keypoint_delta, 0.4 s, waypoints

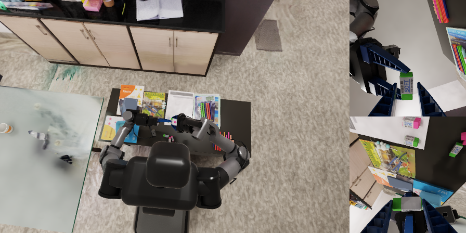R -4 1046 291, -55 75 37, -9 38 -92, 44. L -24 1054 296, 100 0 -9, 4 93 38, 29. Camera 1266, 1 95 30, 100 -1 0

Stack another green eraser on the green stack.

R500500500499504489501496510 L502500500499481493500518508
